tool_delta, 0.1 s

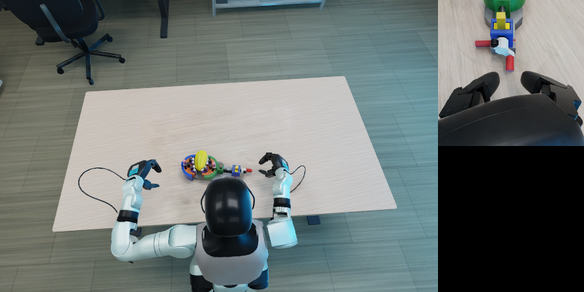R 164 1026 446, -73 67 10, 13 -1 99, 27, tips -11 64 126, -11 99 124, -47 42 56. L -263 931 360, 50 87 -1, 2 0 100, 48, tips 13 51 127, 14 108 132, 46 40 54. Camera 1105, -2 88 47, 100 2 0

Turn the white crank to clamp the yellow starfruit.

R498500523501499500509t500499500i500501500 L500500500500500500505t500501500i500499500m500500500
